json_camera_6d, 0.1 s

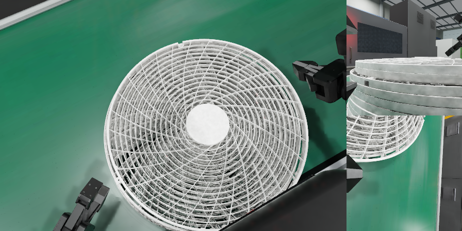R 295 -110 755, -43 -39 82, 83 -53 18, 0. L -156 150 688, 45 -84 31, 0 34 94, 68. Camera 836, 0 -34 -94
{"right": {"position": [0.295, -0.110, 0.755], "rotation": [-0.363, -0.754, -0.547, 0.827, -0.531, 0.183], "gripper": 0.000}, "left": {"position": [-0.156, 0.150, 0.688], "rotation": [0.891, 0.426, -0.154, -0.002, 0.343, 0.939], "gripper": 0.068}}

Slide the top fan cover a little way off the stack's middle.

{"right": {"position": [0.291, -0.101, 0.768], "rotation": [-0.357, -0.761, -0.542, 0.834, -0.521, 0.183], "gripper": 0.000}, "left": {"position": [-0.153, 0.149, 0.688], "rotation": [0.891, 0.427, -0.154, -0.001, 0.342, 0.940], "gripper": 0.049}}
